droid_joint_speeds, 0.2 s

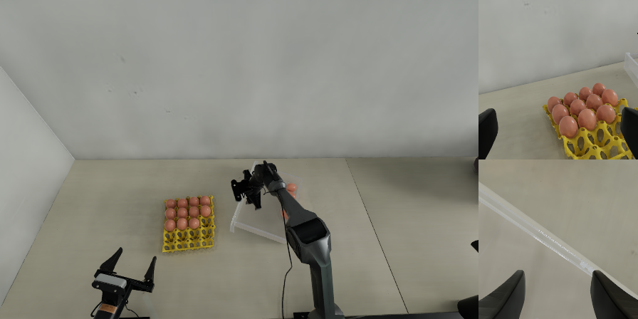R joints 20 125 -107 12 63 -92, 451 -96 106, 14 23 -96, 94 26 20, 51. L joints -9 1 0 -21 10 28, 182 254 215, 97 -21 -12, -22 -97 -13, 99. Camera -49 -26 968, 63 -4 -78, -3 -100 3

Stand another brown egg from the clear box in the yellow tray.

[-0.10, 0.04, -0.05, -0.39, 0.02, -0.17, 0.50, 0.00, 0.00, 0.00, 0.00, 0.00, 0.00, 0.00]
